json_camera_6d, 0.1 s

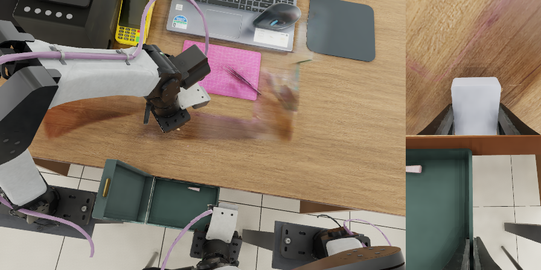R 29 213 690, 3 -31 95, 98 18 3, 3. L -79 -38 713, 0 29 96, 51 82 -25, 34. Camera 705, 7 -29 -95
{"right": {"position": [0.029, 0.213, 0.690], "rotation": [0.179, -0.935, -0.306, 0.984, 0.178, 0.030], "gripper": 0.003}, "left": {"position": [-0.079, -0.038, 0.713], "rotation": [0.858, -0.492, 0.149, 0.514, 0.820, -0.250], "gripper": 0.034}}

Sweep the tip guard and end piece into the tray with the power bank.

{"right": {"position": [0.032, 0.212, 0.690], "rotation": [0.194, -0.930, -0.314, 0.980, 0.198, 0.018], "gripper": 0.000}, "left": {"position": [-0.080, -0.049, 0.721], "rotation": [0.840, -0.524, 0.139, 0.542, 0.812, -0.216], "gripper": 0.023}}
